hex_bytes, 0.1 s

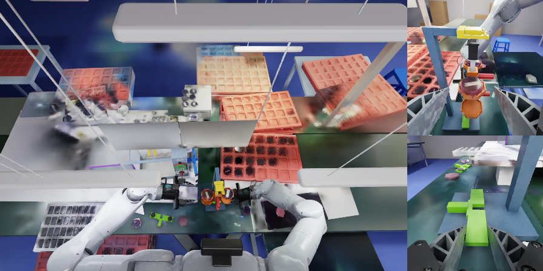R 136 1257 306, -90 43 -10, -11 1 99, 26. L -30 999 268, 91 40 7, 9 -3 -100, 61. Camera 1284, 1 87 49, 100 -1 0

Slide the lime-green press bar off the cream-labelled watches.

7F98008098008008008F1800800800800800800420
